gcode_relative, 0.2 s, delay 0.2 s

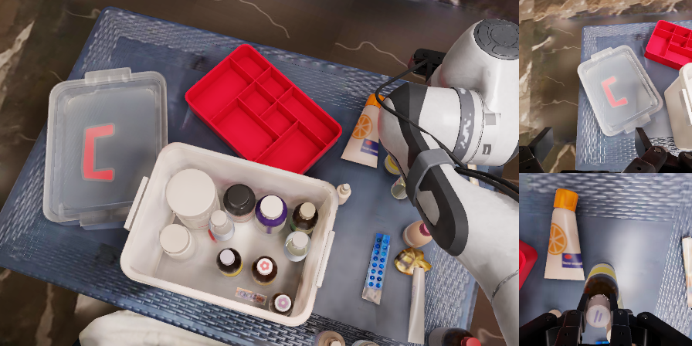R 702 -264 140, 0 1 -100, 10 -100 -1, 25. L 351 401 397, 50 -1 -86, -3 -100 -1, 88. Camera 297 -89 999, 29 9 -95, 31 -95 0

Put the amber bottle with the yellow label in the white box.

T1 G91 G1 X-0.2 Y0.7 Z26.9 A0.0 B0.0 C0.0 S0.5
